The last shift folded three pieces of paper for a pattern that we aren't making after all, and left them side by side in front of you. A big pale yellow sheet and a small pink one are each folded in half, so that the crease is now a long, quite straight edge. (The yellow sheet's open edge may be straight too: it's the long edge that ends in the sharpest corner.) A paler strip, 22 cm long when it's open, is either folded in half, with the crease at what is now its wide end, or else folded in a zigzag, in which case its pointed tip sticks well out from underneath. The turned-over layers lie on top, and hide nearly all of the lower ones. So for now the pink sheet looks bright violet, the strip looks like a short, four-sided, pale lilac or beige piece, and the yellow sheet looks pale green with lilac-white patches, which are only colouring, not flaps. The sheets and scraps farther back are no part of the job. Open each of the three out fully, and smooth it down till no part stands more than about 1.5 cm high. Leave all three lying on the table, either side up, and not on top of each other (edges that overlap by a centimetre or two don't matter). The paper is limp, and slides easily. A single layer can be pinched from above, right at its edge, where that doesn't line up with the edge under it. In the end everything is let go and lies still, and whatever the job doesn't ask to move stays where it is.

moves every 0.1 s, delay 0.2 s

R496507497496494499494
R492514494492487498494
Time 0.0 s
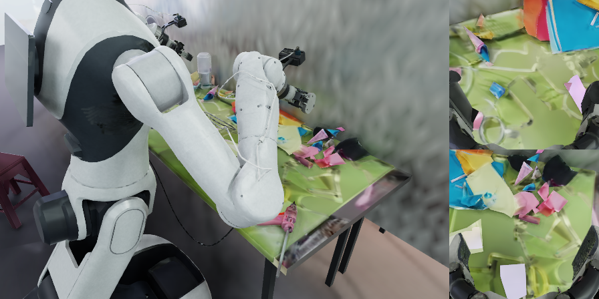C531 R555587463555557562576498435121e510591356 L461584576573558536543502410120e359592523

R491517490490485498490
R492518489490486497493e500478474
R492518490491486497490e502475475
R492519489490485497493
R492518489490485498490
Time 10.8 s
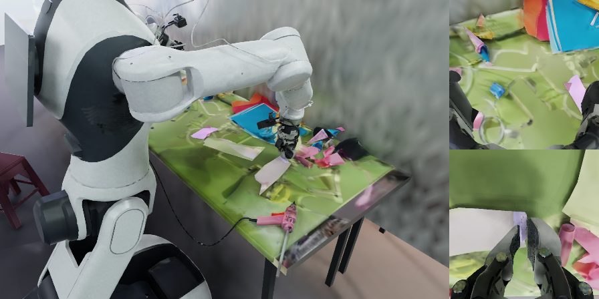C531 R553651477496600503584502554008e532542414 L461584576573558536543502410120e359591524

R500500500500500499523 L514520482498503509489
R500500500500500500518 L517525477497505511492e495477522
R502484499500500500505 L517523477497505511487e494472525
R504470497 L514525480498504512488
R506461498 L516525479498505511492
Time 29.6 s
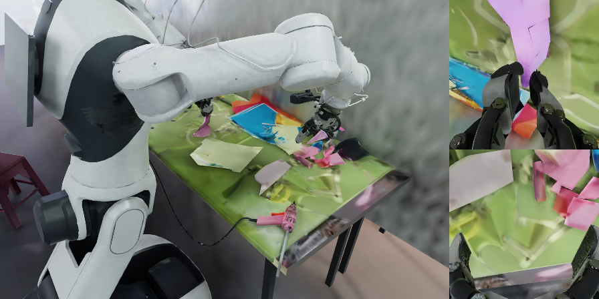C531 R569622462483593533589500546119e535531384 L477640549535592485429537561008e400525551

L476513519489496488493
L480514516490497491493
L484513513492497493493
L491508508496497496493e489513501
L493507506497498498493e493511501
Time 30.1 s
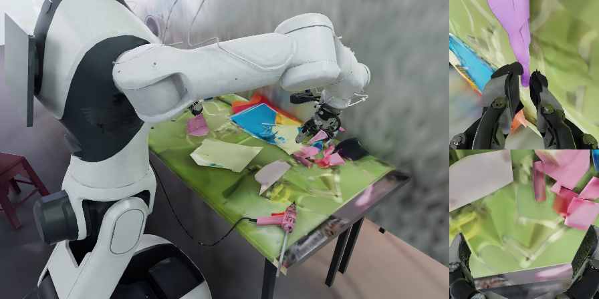C531 R569622462483593533589500546119e535531384 L469644556554579470438561549008e385533554

L495506505496499499493
L494508506496498499493
L495506505497498499493
L496505503
L497504503498499499493
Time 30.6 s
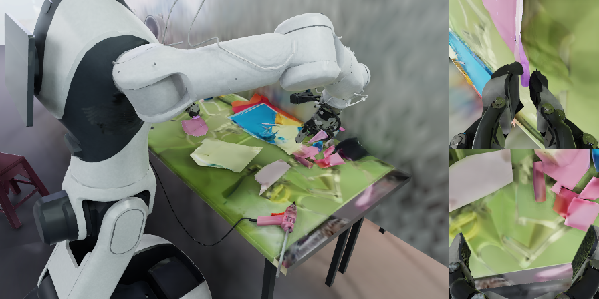C531 R569622462483593533589500546120e535531384 L466647558557575467438566543008e384537554

L497504503497499499493
L496505504
L498504503498499500493
hold
hold
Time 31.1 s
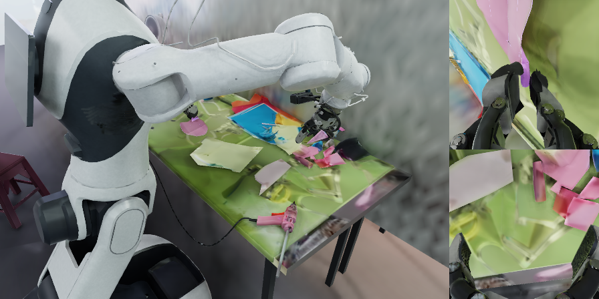C531 R569622462483593533589500546120e535531384 L464649559558574465438568540008e384539554

hold
hold
L501499500500500500523
L500499500500500500523
L500500500500500500519
hold
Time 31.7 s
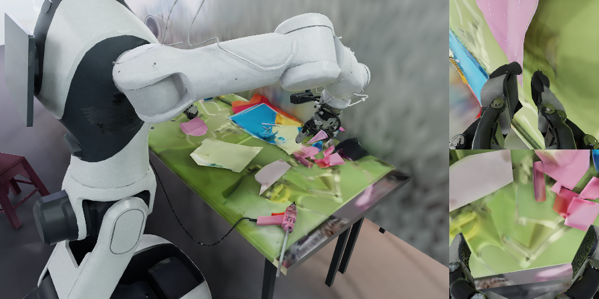C531 R569622462483593533589500546120e535531384 L464649559558574465438568540026e384540554

hold
hold
hold
L500476500
L500453500
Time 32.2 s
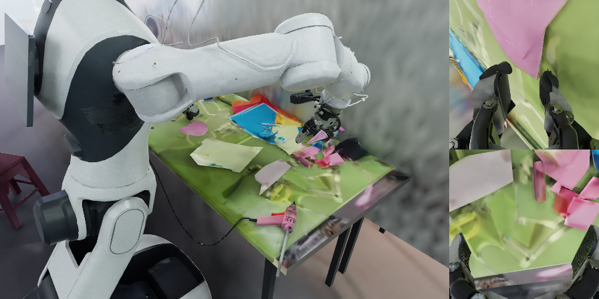C531 R569622462483593533589500546120e535531384 L464649559558574465438568540030e383538554

L503457502500499506516
L502476501500498514516
L502485500500498517525
L502486500500498517517
L501486501500498518526
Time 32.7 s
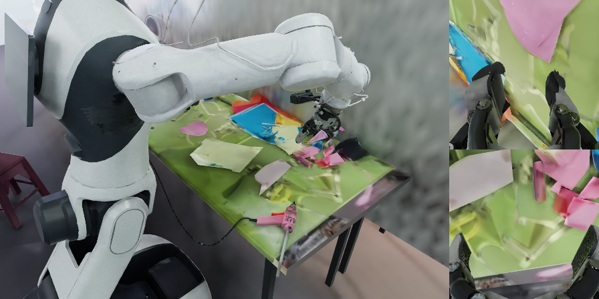C531 R569622462483593533589500546120e535531384 L463635559544583465426556537050e382530553

L501486502500498518518
L501486502500498518526e525491498
L501487502500498518517e527493497
L502486502499498517525
L501487502499498518517
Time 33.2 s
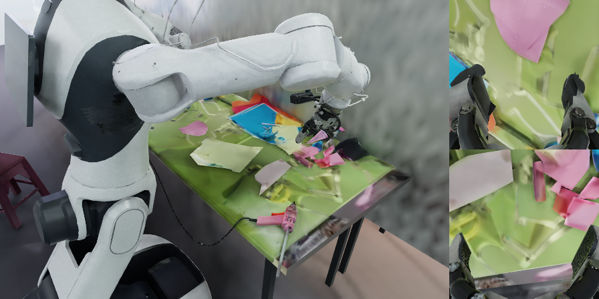C531 R569622462483593533589500546120e535531384 L462629559516592465410528533088e394524551

L500487503500498518526
L501488503501498518517
L500493504501498511511
L501499503501499503500
L498501502
